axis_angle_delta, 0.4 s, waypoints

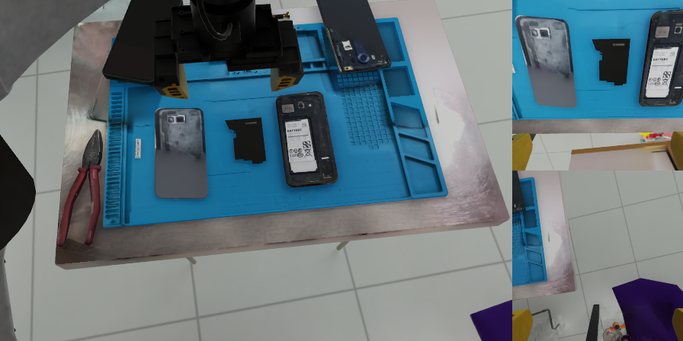R 277 -354 320, 47 1 -88, 1 -100 -1, 94. L 328 98 153, -3 0 -100, 14 -99 -1, 93. Camera 42 61 570, 40 1 -92, 3 -100 1

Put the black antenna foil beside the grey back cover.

right position: 0.0 0.0 0.0
left position: 0.5 0.2 0.2; rotation: 0.25 -0.80 -0.54 1.0; gripper: 9.4
